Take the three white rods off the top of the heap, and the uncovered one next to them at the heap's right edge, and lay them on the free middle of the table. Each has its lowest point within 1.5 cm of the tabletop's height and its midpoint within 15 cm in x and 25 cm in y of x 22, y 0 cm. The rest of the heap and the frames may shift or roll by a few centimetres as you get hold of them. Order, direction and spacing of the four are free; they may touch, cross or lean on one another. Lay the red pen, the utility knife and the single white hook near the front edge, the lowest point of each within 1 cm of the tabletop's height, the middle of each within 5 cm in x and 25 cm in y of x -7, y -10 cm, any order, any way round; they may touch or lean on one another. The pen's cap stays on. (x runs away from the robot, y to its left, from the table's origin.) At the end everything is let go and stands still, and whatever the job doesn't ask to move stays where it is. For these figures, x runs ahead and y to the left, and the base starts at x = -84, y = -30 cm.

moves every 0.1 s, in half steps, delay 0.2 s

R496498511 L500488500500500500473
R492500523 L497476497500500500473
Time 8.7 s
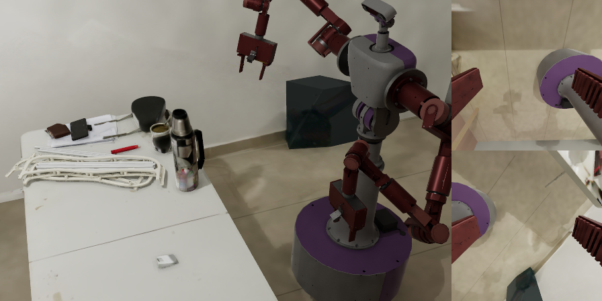C534 R529743750482598492414488550093e566669844 L606806570506600505465497594092e670783544 E500538

R491500524 L494474498499500502491e493466466
R492502523 L494476498e499456455
R492502521 L498478493
R494500517 L498480495
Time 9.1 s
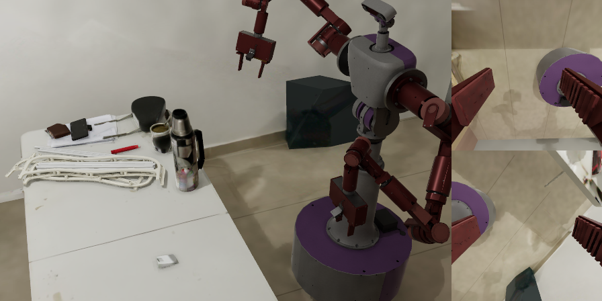C534 R528742753482598491414488550093e567670847 L606802570506600505465497594067e669780541 E500538

R495502513 L497484497e501464468
R495502513 L495484496e504456461
R495502513 L496484494
R495502513e511494506 L495484496
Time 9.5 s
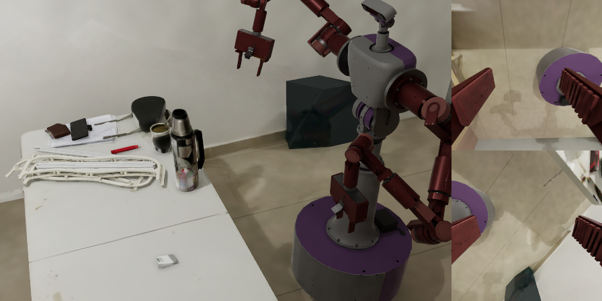C534 R527742756482598491414488550093e569672849 L606798570506600505465497594066e669774535 E500538

R495502513e511494504 L497486497e499470478
R496502511 L495488496e504464472
R497504509 L496488494
R497504508 L497488497
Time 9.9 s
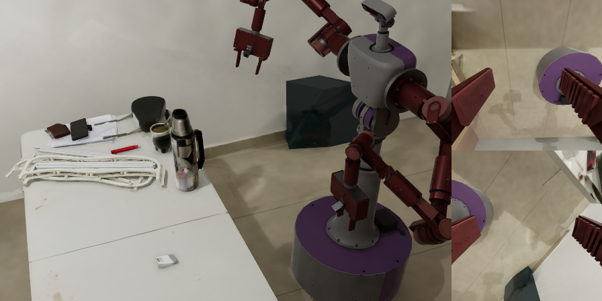C534 R526741759481598492414488550093e571672851 L606796570506600505465497594066e669769532 E500538

R497502508 L497490497
R497502508 L494492498e502474482
R499504508 L494492498e503470480
R500504506 L496490494
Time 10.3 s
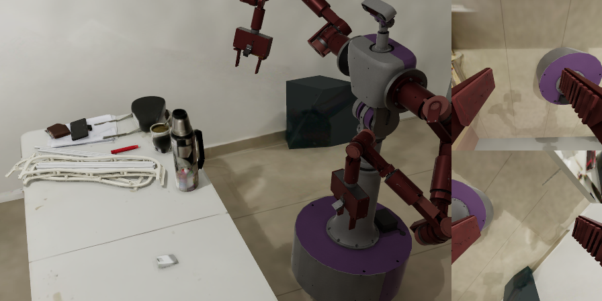C534 R525741761481598491414488550093e572673851 L606794570506600505465497594066e669766530 E500538

R498504506 L497492497
R498504506 L497492497
R498504506 L497492497e502482488
R498504506 L494494498e503478486
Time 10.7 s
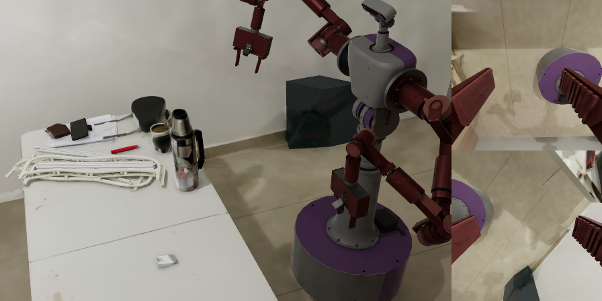C534 R525741761481598491414488550093e572673852 L606793570506600505465497594066e669763528 E500538

R498504506e506490500 L495492496
R498504506e507490498 L495492496
R497502508 L495492496
R498502506 L496492499
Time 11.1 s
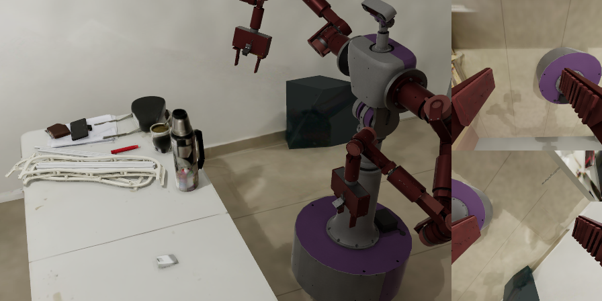C534 R524741763481598491414488550093e573673853 L606792570506600505465497594066e669760526 E500538

R498504506 L496494499
R498504506 L495494496e502484490
R499504504 L495496496e502484490
R499504502 L495496496
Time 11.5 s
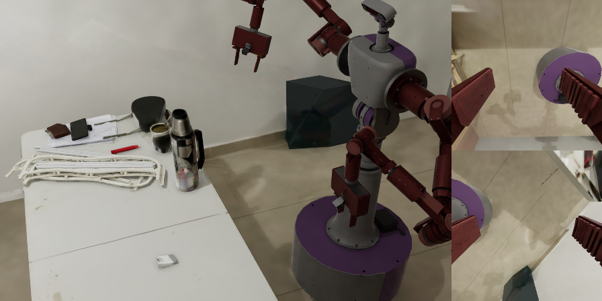C534 R524741764481598491414488550093e574673853 L606791570506600505465497594066e669760525 E500538

R500504500 L496496499
R500504500 L496498499
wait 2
B505501500
B510501501
B514502502
B518503503
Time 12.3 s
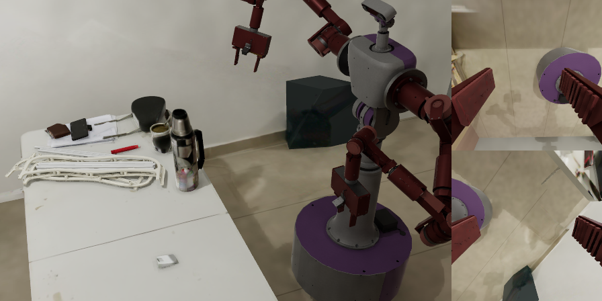C534 R524741764481598492414488550093e574673853 L606791569506600505465498594066e669758525 E500538

B519504503
B520504503
B520504503
B520504503
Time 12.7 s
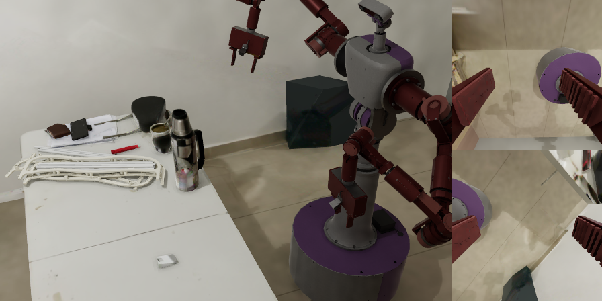C534 R520741762481598492414488550093e570673851 L602791567506600505465498594066e666758523 E500538

B520504503
B520504503
B520504503
B520504503
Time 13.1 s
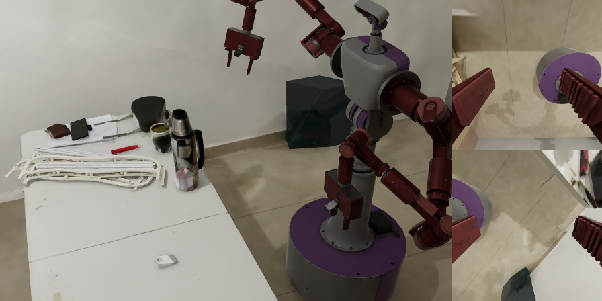C534 R515741758481598492414488549093e564673848 L599791565506600505464498593066e662758520 E500538

B519504503
B519504503
B519504503
B520504503
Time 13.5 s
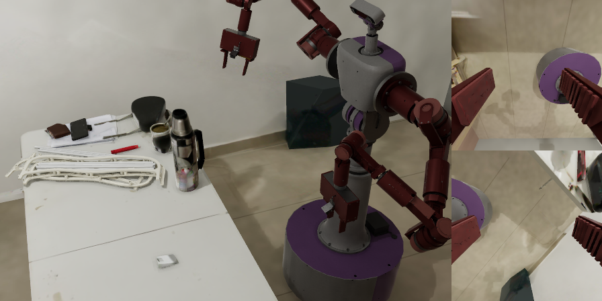C534 R511741755481598491414488549093e559673845 L595791562506600505464498593066e659758518 E500538

B520504503
B520504503
B520504503
B520504503
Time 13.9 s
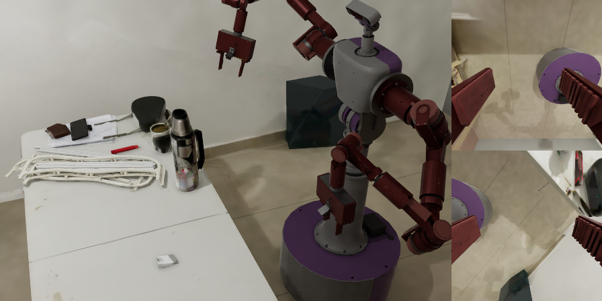C534 R506741752481598491413488548093e554673842 L592791559506600505463497593066e656758515 E500538

B520504503
B520504503
B520504503
B520504503
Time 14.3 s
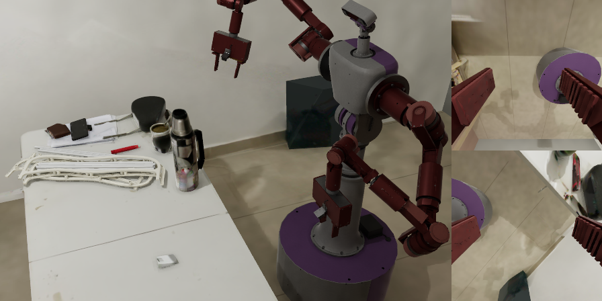C534 R501741748481598491413488548093e549673839 L588791556506600505463497593066e652758513 E500538

B520503503
B519503503
B519503503
B519504503
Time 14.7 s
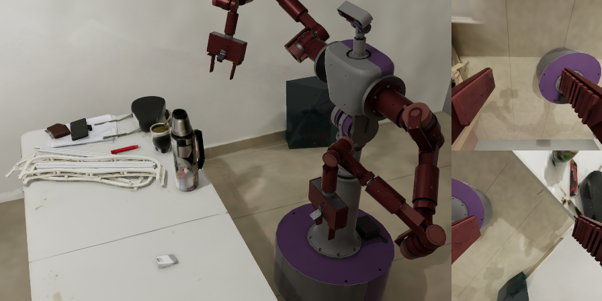C534 R496741745482598491413488547093e544673836 L584791553506600505462497593066e649758510 E500538

B520504503
B520504503
B520504503
B520504503
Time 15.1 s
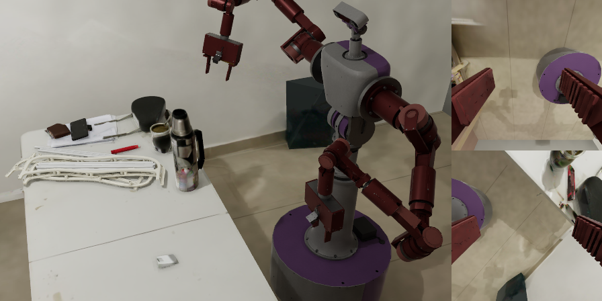C534 R492741742482598491412488547093e538673833 L581791551506600505462497592066e646758508 E500538

B520504503
B520504503
B520504503
B520504503
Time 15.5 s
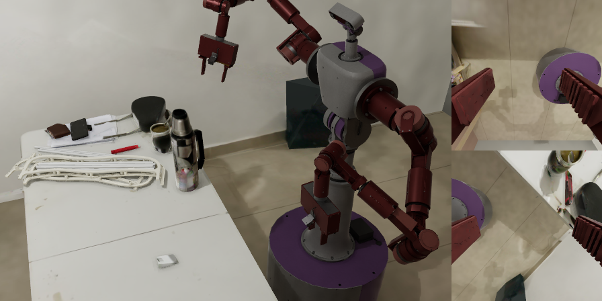C534 R487741738482598491412488546093e533673830 L577791548506600505461497592066e642758505 E500538

B520504503
B520504503
B520504503
B520504503
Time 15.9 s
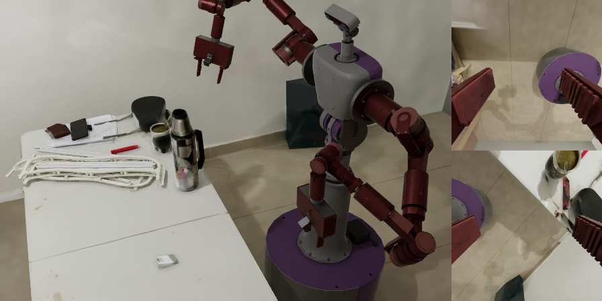C534 R483741735482598491412488546093e528673826 L574791545506600505461497592066e639758503 E500538

B520504503
B519504503
B519504503
B519504503
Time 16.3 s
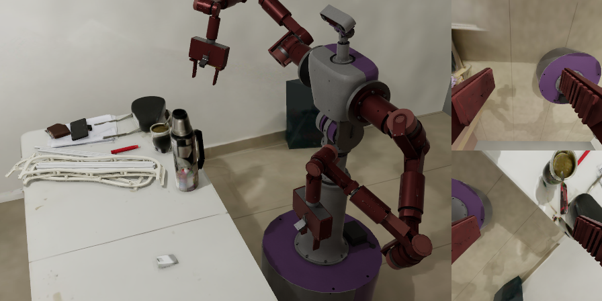C534 R478741731482598491412488545093e523673823 L570791542506600505460497592066e636758500 E500538

B520504503
B520504503
B520503503
B520503503
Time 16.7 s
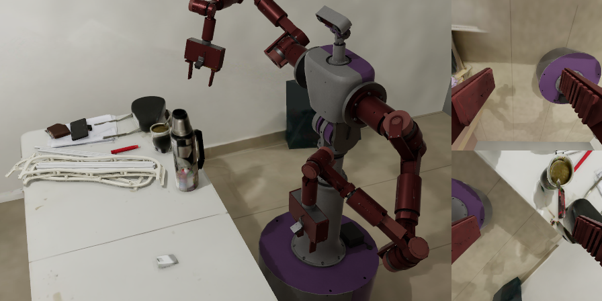C534 R474741728482598491411488545093e518673820 L567791539506600505460497591066e633758498 E500538

B520503503
B520504503
B520504503
B520504503
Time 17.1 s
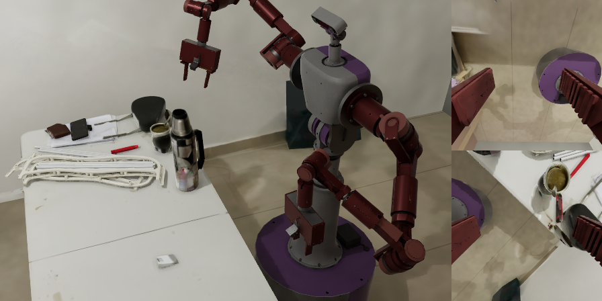C534 R469741725482598490411488544093e513673817 L563791536506600505459497591066e629758495 E500538

B520504503
B520504503
B520504503
B520504503
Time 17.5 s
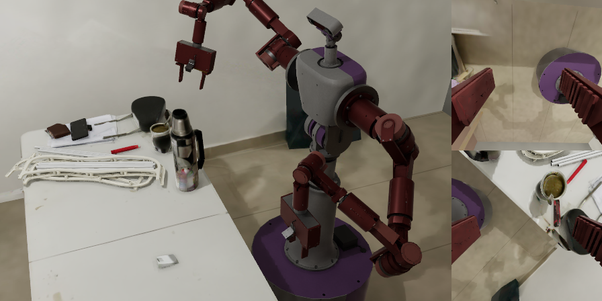C534 R464741721482598490411488544093e508673814 L560791533506600505459497591066e626758493 E500538

B520504503
B520504503
B519504503
B519504503
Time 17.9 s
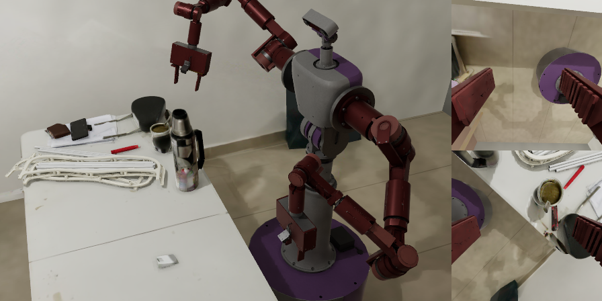C534 R460741718482598490411488543093e503673810 L556791530506600505458497591066e623758490 E500538

B519504503
B520504503
B520504503
B520504503
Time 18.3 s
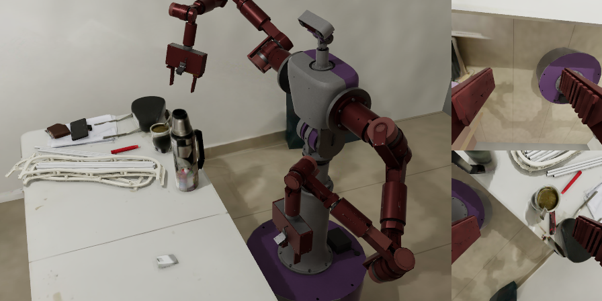C534 R456741714482598490410488543093e498673807 L553791527506600505458497591066e620758487 E500538

B520504503
B520503503
B520503503
B520503503
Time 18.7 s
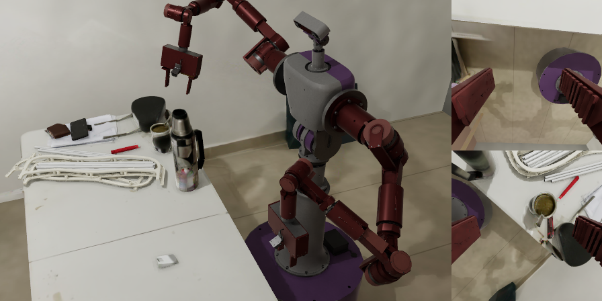C534 R451741710482598490410488542093e493673804 L550791524505600505457497590066e616758485 E500538

B520504503
B520504503
B520504503
B520504503
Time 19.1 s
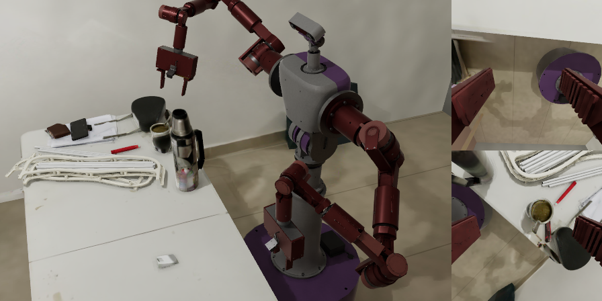C534 R447741707482598490410488542093e488673800 L546791521505600505457497590066e613758482 E500538

B520504503
B520504503
B520504503
B520504503
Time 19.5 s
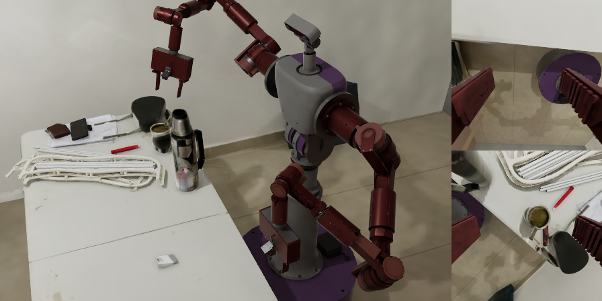C534 R442741703482598490410488541093e483673797 L543791518505600505456497590066e610758479 E500538

B520504504
B519504503
B519504503
B519503503
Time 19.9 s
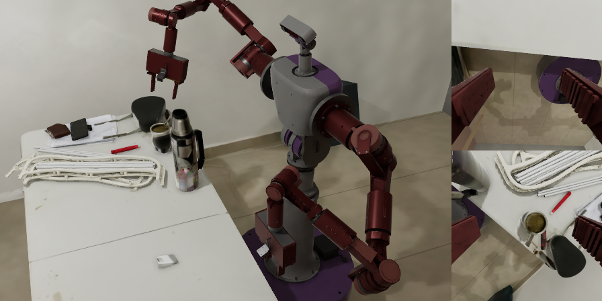C534 R438741699482598490410488541093e478673793 L539791515505600505456497590066e607758477 E500538

B520503503
B520503503
B520504503
B520504503
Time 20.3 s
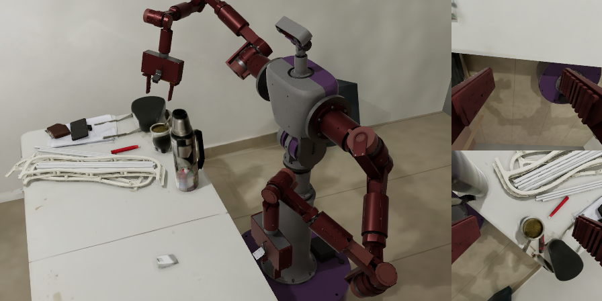C534 R433741696482598490409488540093e473673790 L536791512505600505455497589066e604758474 E500538

B520504503
B520504503
B520504503
B520504503
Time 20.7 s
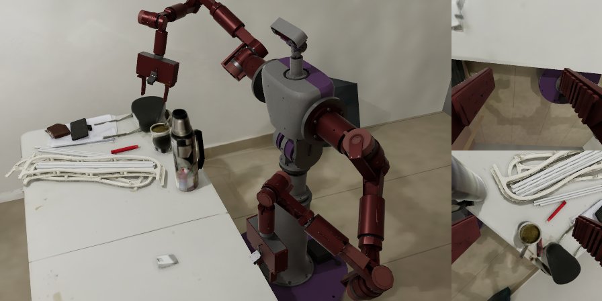C534 R429741692482598490409488540093e468673787 L533791509505600506455497589066e601758471 E500538

B520504503
B520504503
B520504503
B520504503
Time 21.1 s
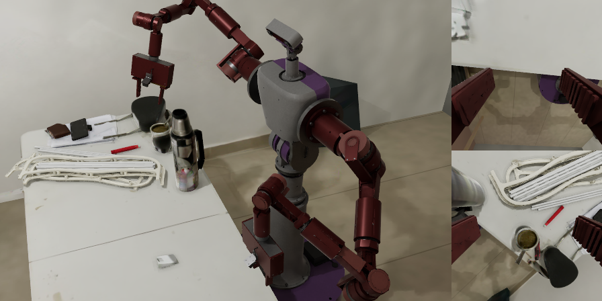C534 R425741688482598489409488539093e463673783 L529791505505600506454497589066e598758468 E500538

B520504503
B515503503
B510502502
B505501501
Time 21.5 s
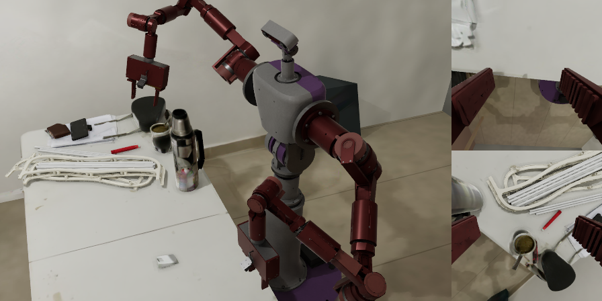C534 R420741685482598489409488539093e459673780 L526791502505600506454497589066e595758466 E500538

hold
hold
hold
E402582
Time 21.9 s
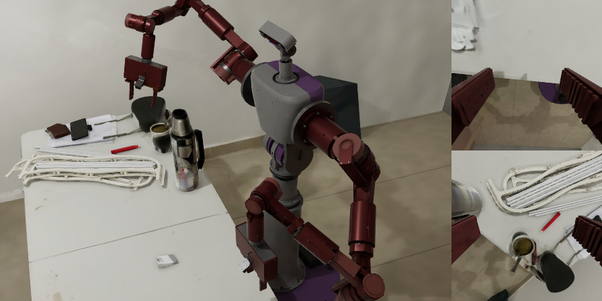C534 R419741683482598489409488539093e457673778 L525791501505600506453497588066e594758465 E498539

E402582
E446539
E488506
hold
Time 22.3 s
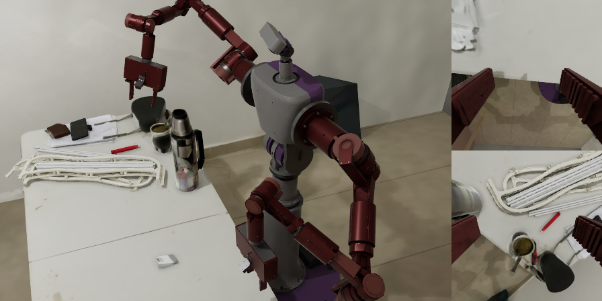C534 R419741683482598489409488539093e457673778 L525791501505600506453497588066e594758465 E483553

hold
R500502500500500500460
R500502500500500500460
R500500502500500500475
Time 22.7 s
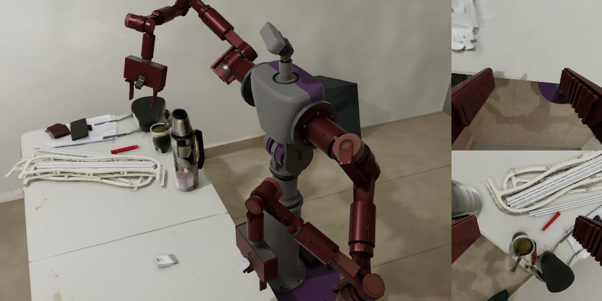C534 R419741683482598489409488539082e457673778 L525791501505600506453497588066e594758465 E481554

R500500500500500500489
R500500500500500500495
hold
hold
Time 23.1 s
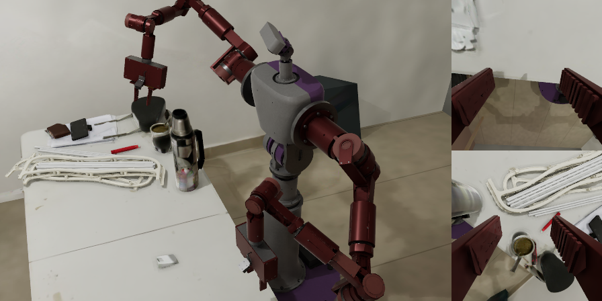C534 R419741683483598489409488538048e457673778 L525791501505600506453497588066e594758465 E481554

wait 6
R490504497500504498500e495498493
R467510487499518494500e479496479
R435522477495534489500e461496460
R406540466494546487500e445500444
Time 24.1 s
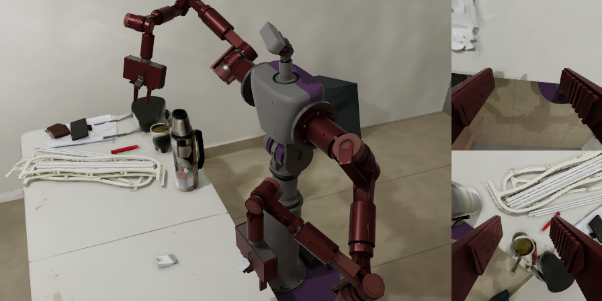C534 R418741683483598489409488539047e457673778 L525791501505600506453497588066e594758465 E481554

R388562462496556485500e430510427
R378588462498562484500e419524414
R374612464500566484500e416540405
R381632471502568484500e421556404
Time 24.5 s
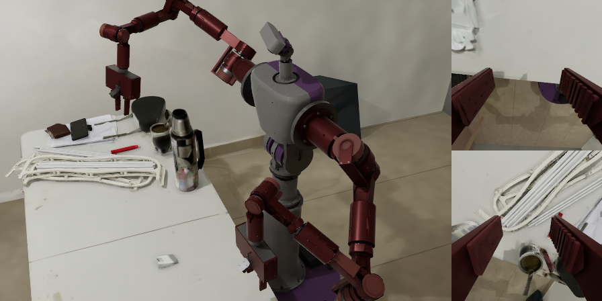C534 R396751676489599491431500573047e444674765 L525791501505600506453497588066e594758465 E481554

R398646479504564486500e430568409
R419648490506558489500e441574419
R439630499507548491500e457570433
R461606503507536493500e469560447
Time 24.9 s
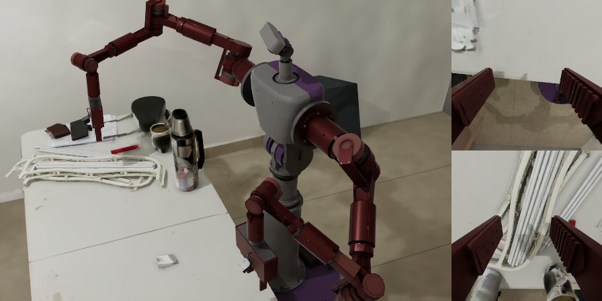C534 R371778671496600495475504597047e429685746 L525791501505600506453498588066e594758465 E480554

R482564501503520496500e484536471
R494526499500508498500e494514489
R500506500
hold
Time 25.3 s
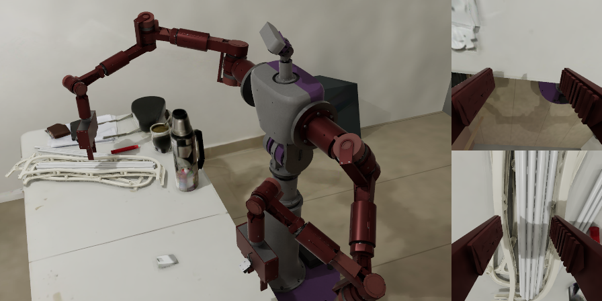C534 R364797671500600500497500600047e422695736 L526791501505600506453498588066e594758465 E480554

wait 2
R499522504e498508498
R499564510e494528497
R500574512e494534497
R503542508e496518499
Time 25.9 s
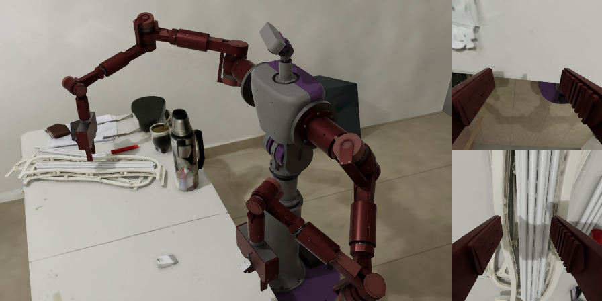C534 R363798671499600499498501600047e422696736 L526791501505600506453498588066e594758465 E480554

R502510502
hold
hold
hold
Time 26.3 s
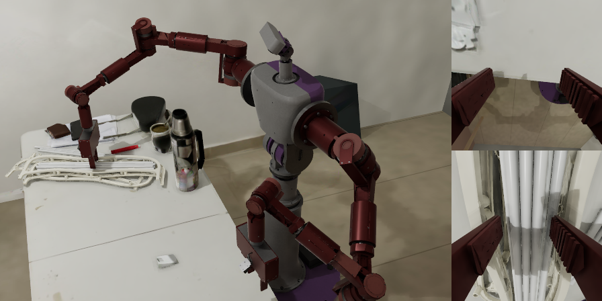C534 R364808672500600500498500600047e421700735 L526791501505600506453498588066e594758465 E480554

R500504500
R500508500
R498510502
R498510500
R500506500502500500495
R500502500502500500495
R500502500500500500493
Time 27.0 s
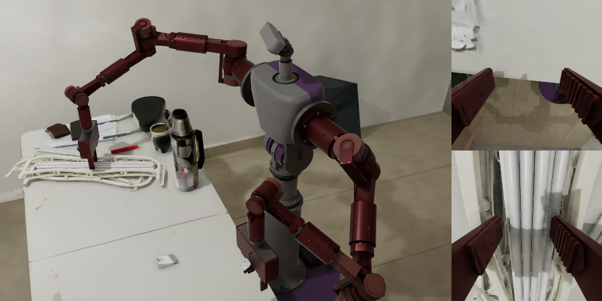C534 R363809672500600499498501600045e421701735 L526791501505600506453498588066e594758465 E480554

R500500500500500500493
R500500500500500500493
R502500500500500500493
R500500500500500500493
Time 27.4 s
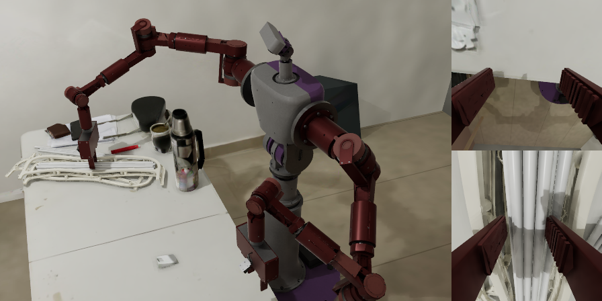C534 R363809672500600500498500600036e421701734 L526791501505600506453498588066e594758465 E480554

R500500502500500500493
R502500500500500500493
R500500500500500500495
R500500500500500500495
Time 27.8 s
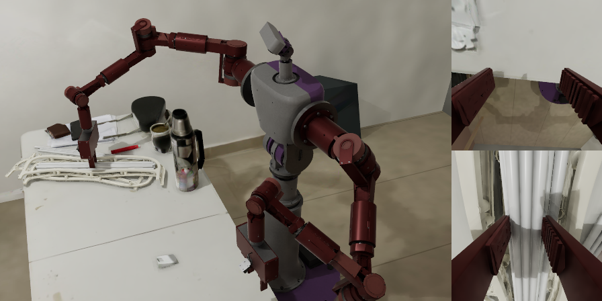C534 R363809672499600500498500600030e421701735 L526791501505600506453498588066e594758465 E480554

R500490500500500500507
R500480500
R500474500
R500472500
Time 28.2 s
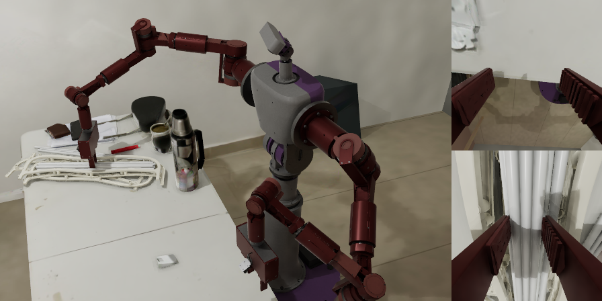C534 R363809672500600500498500600030e421700735 L526791501505600506453498588066e594758465 E480554

R500472500
R500478500
R500478500
R500474500
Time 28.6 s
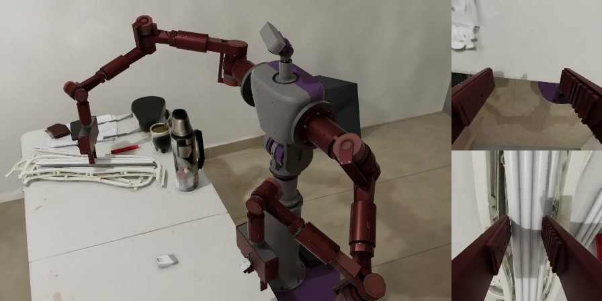C534 R363803672500600500497500600030e421698735 L526791501505600506453498588066e594758465 E480554

R498472500
R500470500
R500472500
R500486500
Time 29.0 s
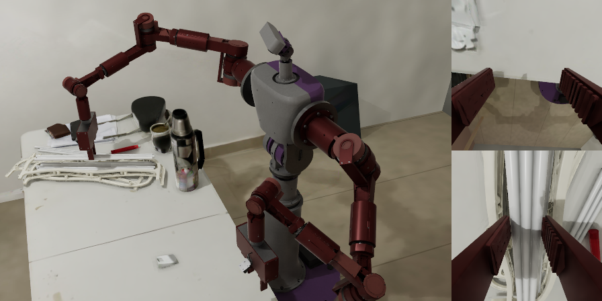C534 R363798672500600500497500600030e422696736 L526791501505600506453498588066e594758465 E480554

hold
hold
hold
R501502492e499500494
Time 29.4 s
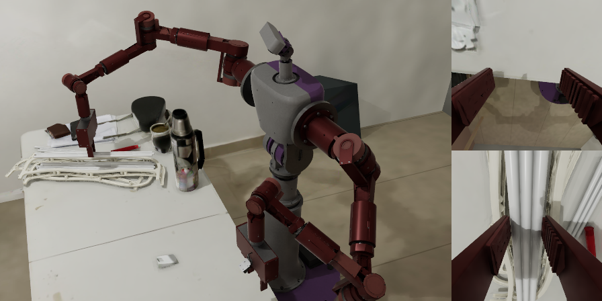C534 R363795672500600500497500600030e422694736 L526791501505600506453498588066e594758465 E480554

R503508464e492502469
R509516426502502500500e485504435
R520522388504500499500e484506401
R532530357e486510373
R547534337504500501507e496514358
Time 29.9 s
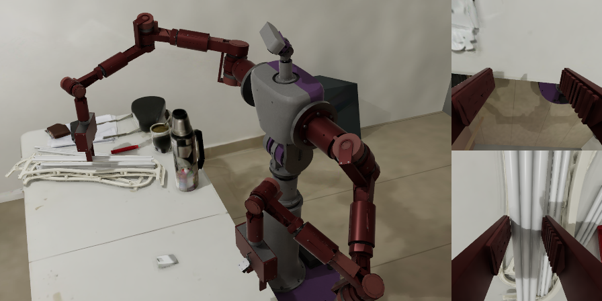C534 R364796662499600501500499600029e421695727 L525791501505600506453497588066e593758465 E480554

R566540319e506518343
R581540313502498500507e520522341
R597538312e536526344
R611536318498498500507e549526353
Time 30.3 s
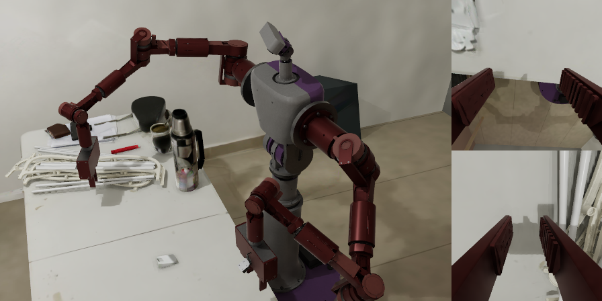C534 R375804627499600503500497600025e421697697 L525791501505600506453498588066e593758465 E480554

R619530331496496501500e557522369
R620524351496496501507e561522385
R606518380e557520409
R586512409498498500507e548516430
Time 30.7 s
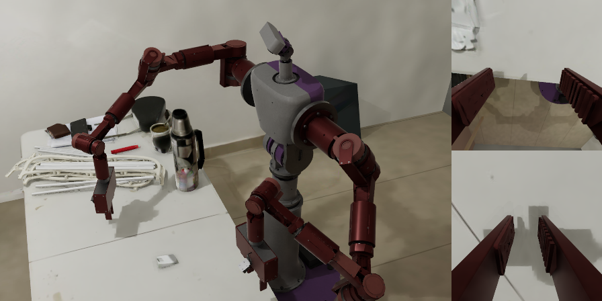C534 R399811589499600501499499600022e431703668 L525791501505600506453498588066e594758465 E480554

R554508447e530508462
R521502481498498500507e510502485
R502500498
R500500502500500500507
